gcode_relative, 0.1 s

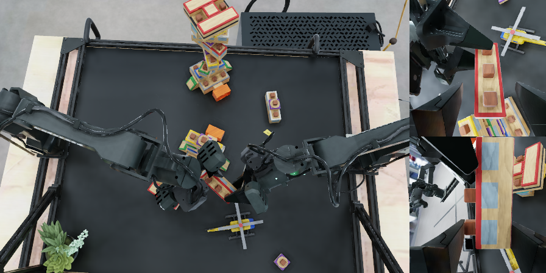R -136 -69 179, -38 82 -43, 61 -13 -79, 43. L -114 -17 211, -5 -65 -76, -55 65 -52, 57. Camera -223 -13 959, 28 2 -96, 5 -100 0

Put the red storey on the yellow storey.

T1 G91 G1 X0.0 Y0.0 Z0.0 A0.0 B0.0 C0.0 S0.0
T2 G91 G1 X-0.4 Y-2.0 Z-2.0 A0.0 B0.0 C0.0 S57.4
